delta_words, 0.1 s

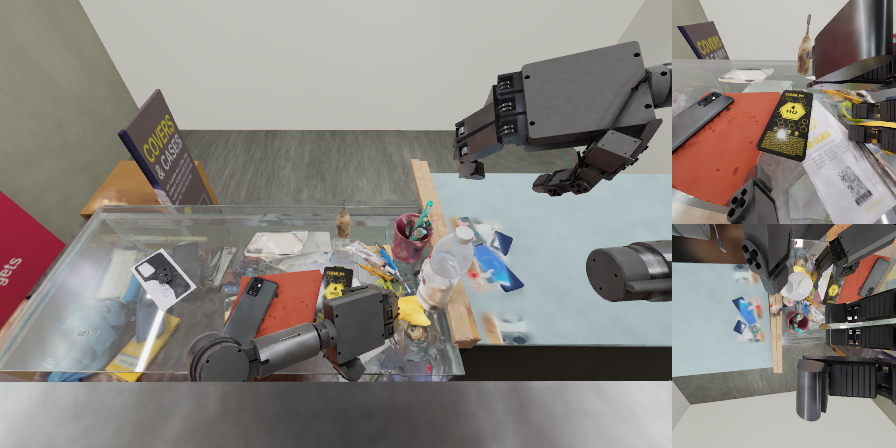R 252 271 328, 16 97 20, 78 0 -63, 61, tips -59 -57 143, -75 -126 141, -52 -147 140, -6 -90 64. L 19 590 237, -45 82 36, 70 7 71, 120, tips -61 50 146, -90 185 128, -68 211 123, -11 105 32. Base. Head 0 50. Camera 632, 0 77 64, 100 0 0

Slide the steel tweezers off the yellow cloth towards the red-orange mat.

R right 0 open 2t500500500r500500500 L right 2 down 2 tipaway 0 open 2i501499500m500499500r500500500 B500500500
